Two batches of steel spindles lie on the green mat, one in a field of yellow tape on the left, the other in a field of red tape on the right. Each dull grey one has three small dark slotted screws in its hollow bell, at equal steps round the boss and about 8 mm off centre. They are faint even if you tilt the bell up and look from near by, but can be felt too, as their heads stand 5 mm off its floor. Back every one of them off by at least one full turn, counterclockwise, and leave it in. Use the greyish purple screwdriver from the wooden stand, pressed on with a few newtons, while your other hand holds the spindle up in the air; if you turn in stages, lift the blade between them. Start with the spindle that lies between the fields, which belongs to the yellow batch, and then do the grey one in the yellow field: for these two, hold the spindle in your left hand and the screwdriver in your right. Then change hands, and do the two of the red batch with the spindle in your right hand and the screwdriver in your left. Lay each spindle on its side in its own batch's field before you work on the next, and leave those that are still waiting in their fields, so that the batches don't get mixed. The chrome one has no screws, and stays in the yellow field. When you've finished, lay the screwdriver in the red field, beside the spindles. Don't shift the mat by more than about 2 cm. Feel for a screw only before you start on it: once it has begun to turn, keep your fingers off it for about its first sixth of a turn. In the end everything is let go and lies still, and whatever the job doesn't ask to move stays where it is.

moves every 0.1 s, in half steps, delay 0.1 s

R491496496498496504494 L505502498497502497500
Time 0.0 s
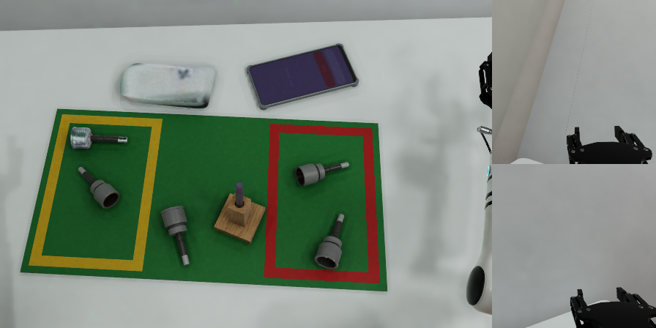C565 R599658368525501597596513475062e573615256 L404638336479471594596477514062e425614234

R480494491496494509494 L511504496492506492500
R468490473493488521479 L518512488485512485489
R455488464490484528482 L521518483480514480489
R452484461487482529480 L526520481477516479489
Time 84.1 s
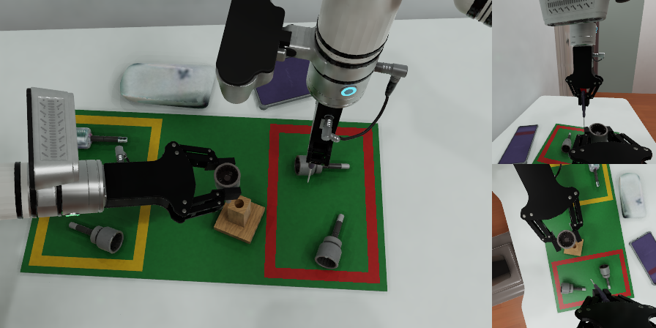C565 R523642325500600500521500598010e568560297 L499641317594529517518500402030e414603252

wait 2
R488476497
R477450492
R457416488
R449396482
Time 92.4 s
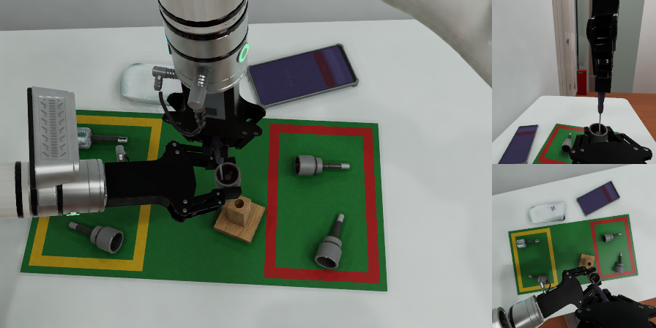C565 R495620316500600500600500503010e541547294 L499641317594529518518500402030e414603252

R499500506502394501491
R499500506500392500491
R498500504500392500491
R497500503502394501491
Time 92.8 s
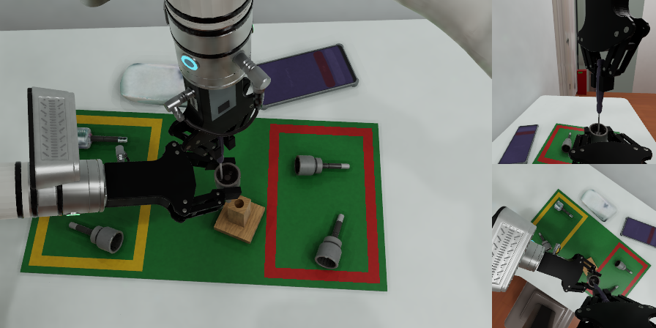C565 R496621317501600500566500576010e542547294 L499642317594529518518500402030e414603252

R497500501501392503491
R497500501499392502491
R497500501499392502491
R496500498500392500491
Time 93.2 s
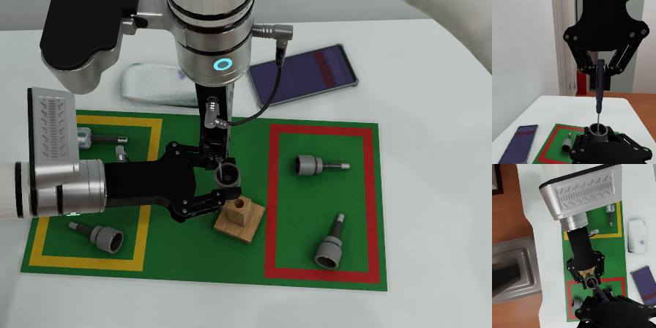C565 R496620317500600501488499599010e543547294 L499641317594529518518500402030e414603252

R496500498500392500491
R497500497498392499491
R497500497498392499491
R498500495498438499491
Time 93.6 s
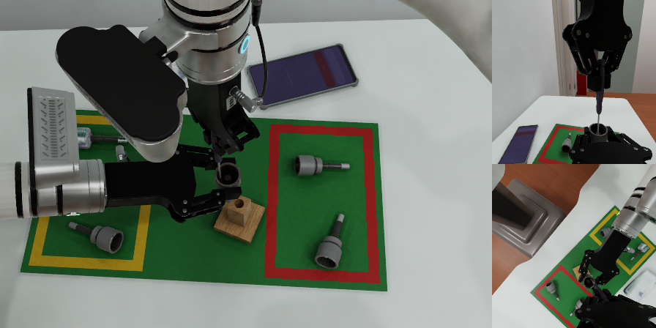C565 R495620318500600501419499558010e542547294 L499641317594529518518500402030e414603252

R500502496498486499491
R500502496
R500502496
R500502496
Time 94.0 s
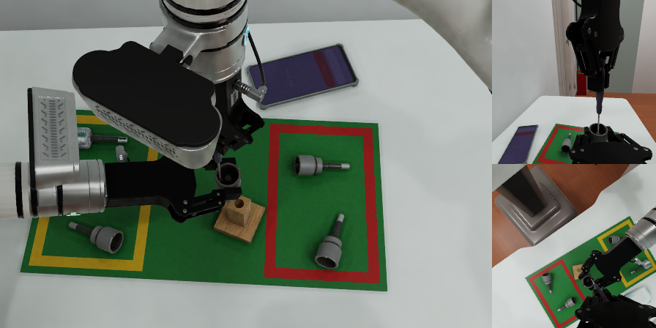C565 R495620318500600501415500553010e541547294 L499641317594529517518500402030e414603252

R500502496
R500502496
R500502496
R500488496
R500476496
R502480495
R504492495 L496510498
R507496494499514502491 L495514498
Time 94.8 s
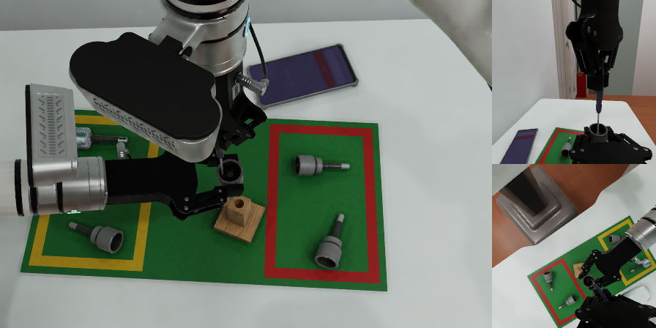C565 R496618318501600501415500553010e541546293 L500640317595527517518500402030e414603252

R507498494497530503491 L496512500
R502496495498564504491 L496508500
R499496493498596504491 L497504501
R496496494499602502491
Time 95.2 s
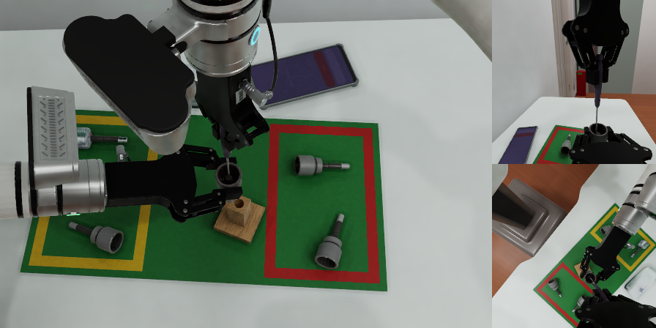C565 R497618318501600501449499586010e543546294 L499641317594528517518500402030e414603252

R496496494497602501491
R496496494499602502491
R496496494499602502491
R496496494499600502491
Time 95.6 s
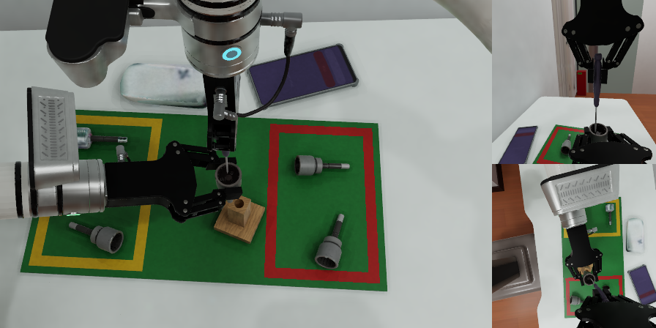C565 R497618318501600501526499597010e544546294 L499641317594528517518500402030e414603252

R498496495499602502491
R497496492499602502491
R497496492499602502491
R497496492499600502491
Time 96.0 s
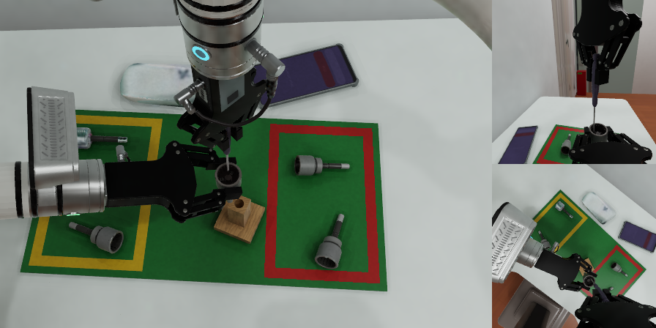C565 R497618318501600501587499549010e544545294 L499641317594528517518500402030e414603252

R497496492497600501491
R497496492497602501491
R497496492497602501491
R496498489499602502491
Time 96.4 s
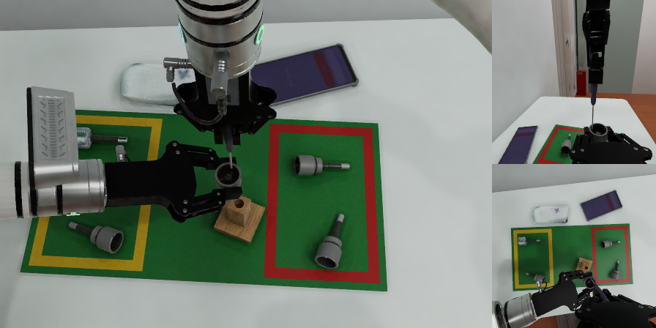C565 R498618318501600501596499473010e543545294 L499641317594528517518500402030e414603252

R496498489499602502491
R496498489497600503491
R495496491497602503491
R495496491497602501491
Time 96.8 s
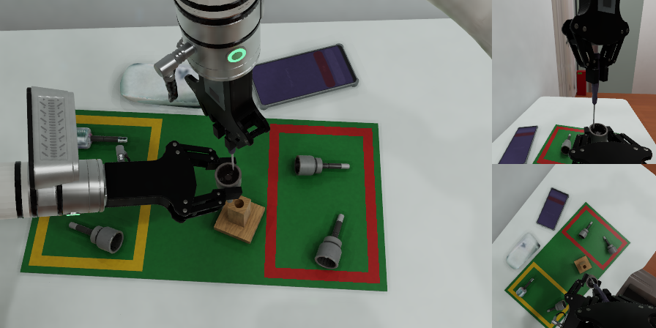C565 R498618318500600501548501413010e542545294 L499641317594528517518500402030e414603252

R493498490497602501491
R496498489497602501491
R496498489499602502491
R495496491499602502491
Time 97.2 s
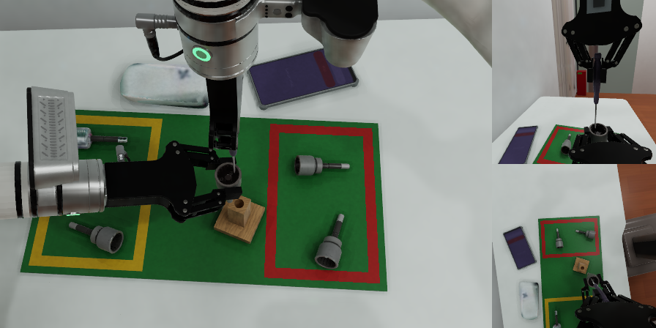C565 R498618318501600501472501404010e542545293 L499641317594528517518500402030e414603252

R494496493498600504491
R496496494498602504491
R496498494497602503491
R498502490497556501491
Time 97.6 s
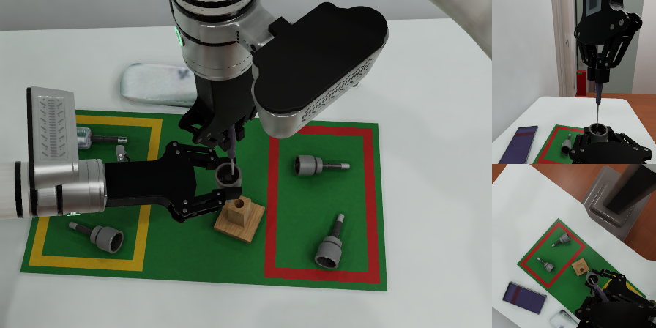C565 R498618318501600501412501452010e542545294 L499641317594528517518500402030e414603252

R499504487497512501491
R499506488
R497506492
R496504494
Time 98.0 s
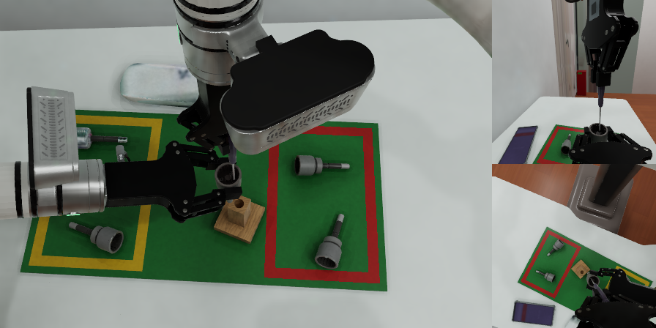C565 R498619317501600501410501457010e543545294 L499641317594528517518500402030e414603252

R497500492
R496498494
R496498494
R496498494
R496498494
R496498494
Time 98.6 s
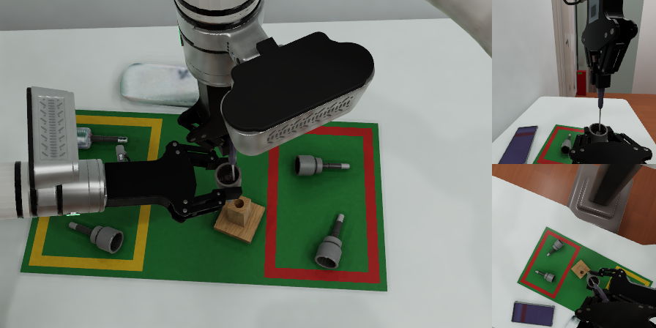C565 R498620317500600500410500457010e543545294 L499641317594528517518500402030e414603252

R497498497
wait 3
R501500498
hold
R501502498
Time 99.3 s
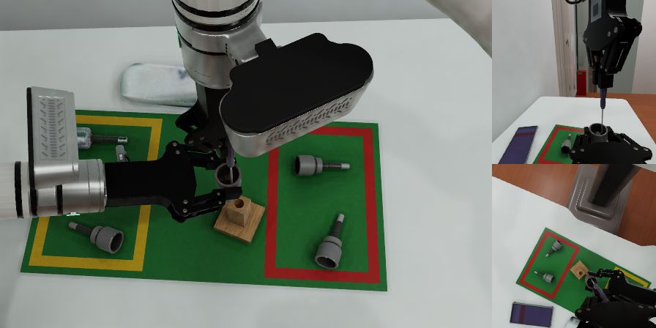C565 R498620316500600500410500456010e543545294 L499641317594528517518500402030e414603252

R500504500
R500504500
R500506500
R502506501
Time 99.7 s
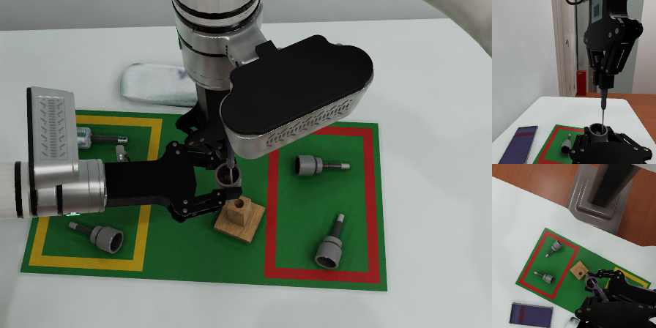C565 R498620316500600500410500456010e543545294 L499641317594529517518500402030e414603252

R502504501
hold
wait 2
R502504501
R500504500502460501491
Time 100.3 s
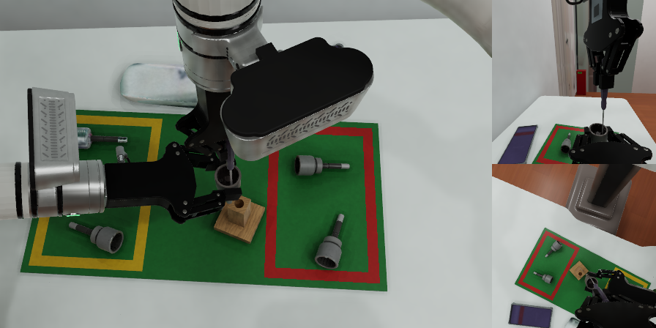C565 R498620316500600499410500456010e544546294 L499641317594529517518500402030e414603252

R500502500502420501491
R502502501500408500491
R501500503501406498491
R499502502501406498491
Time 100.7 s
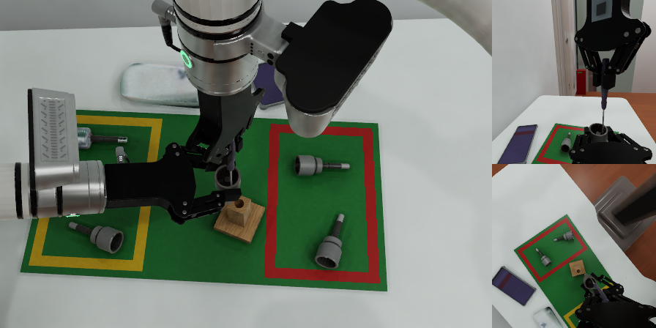C565 R497621315499600499456499410010e544546294 L499642317594529517518500402030e414603252

R500502500503408499491
R502502501502408501491
R502500501500406500491
R502500501501408498491
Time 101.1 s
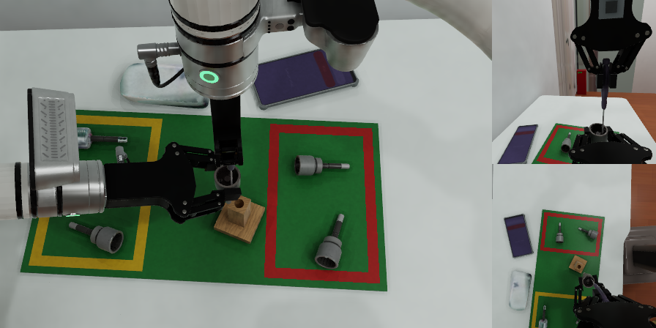C565 R497621315500600499526500403010e544546294 L499642317594529517518500402030e414603252

R502502501503408499491
R502502501502406501491
R503502503500406500491
R501502503500408500491
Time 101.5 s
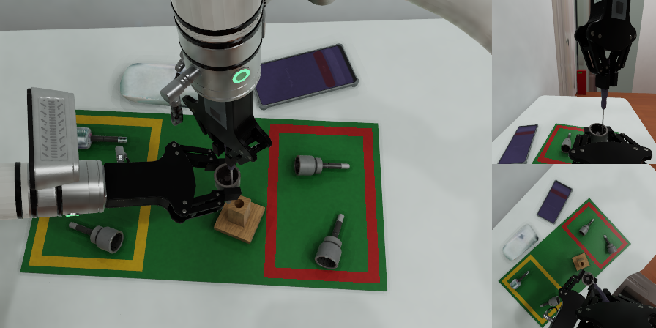C565 R498621315500600500583500444010e545546295 L499641317594529517518500402030e414603252

R501502503500408500491
R501502503502408501491
R501502503502408501491
R501502503500406500491
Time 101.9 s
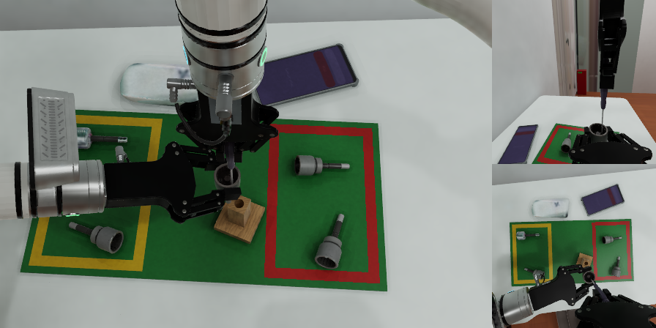C565 R498621315500600500599500512010e546546295 L499641317594529517518500402030e414603252

R501500503500406500491
R501502503500408500491
R500502504502408501491
R498502504502408501491
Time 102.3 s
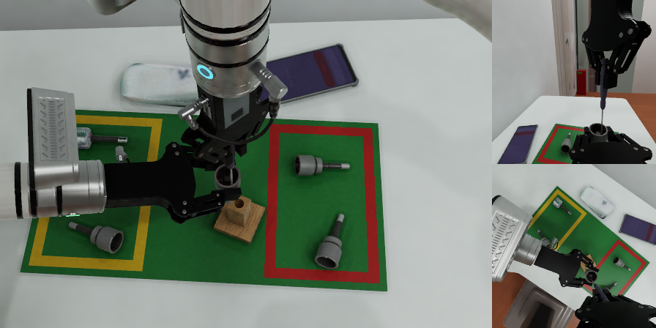C565 R498620315500600500567500574010e546547295 L499641317594529517518500402030e414603252

R498502504500408500491
R498502504499408502491
R499502502499408502491
R499502502500408500491
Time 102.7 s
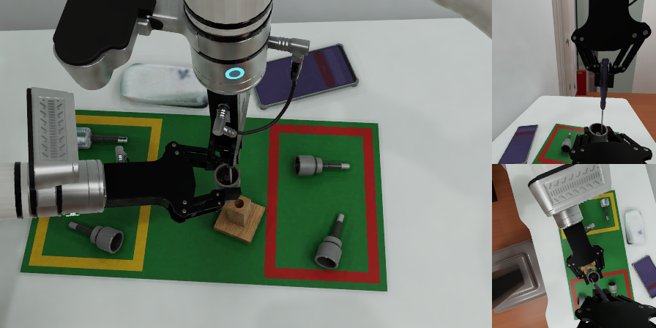C565 R499620315500600500502500600010e547547295 L499641317594529517518500402030e414603252

R497502501500408500491
R498502499500406500491
R498502499500406500491
R498502499500408500491
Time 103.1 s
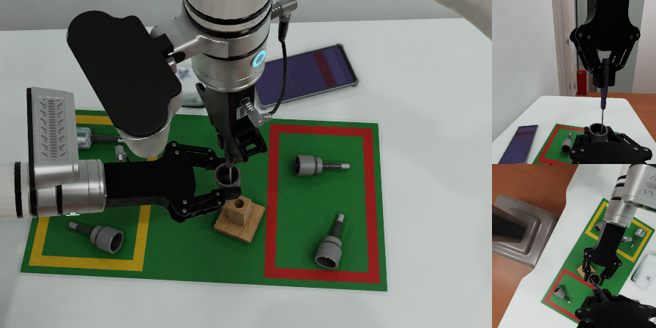C565 R498620316500600501436499577010e546547295 L499641317594529518518500402030e414603252

R498502499498408499491
R498502499498408499491
R497502497500408500491
R497502497501406498491
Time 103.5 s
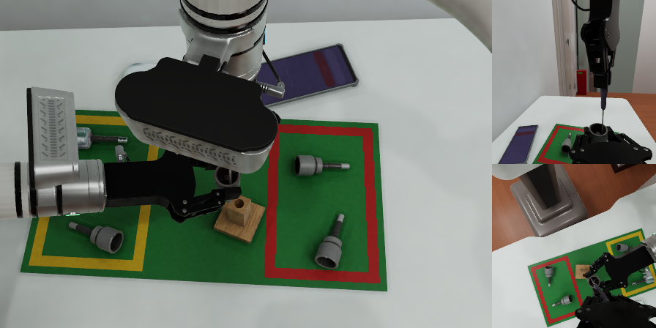C565 R498620316499600500402499517010e545547295 L499641317594529518518500402030e414603252

R499502497501406498491
R499502497500406500491
R499502497500406500491
R499502497501408498491
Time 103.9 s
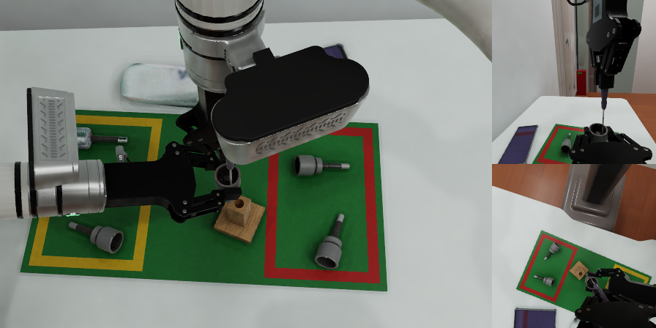C565 R498620316499600500415499448010e544547295 L499641317594529517518500402030e414603252

R499504497501408498491
R500504500501406498491
R500502500501406498491
R501502498501406498491
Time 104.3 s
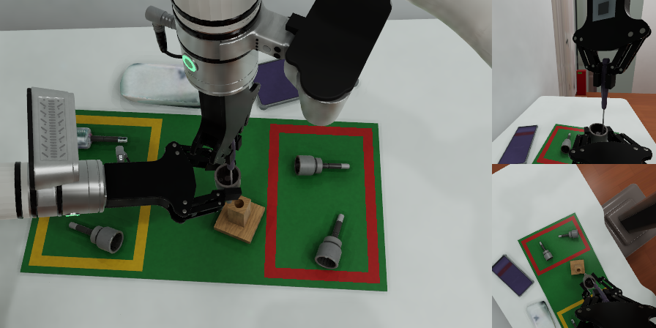C565 R497620315500600500469500405010e544547294 L499641317594529517518500402030e414603252

R501502498501406498491
R502502501500448500491
R502502501500490500491
hold
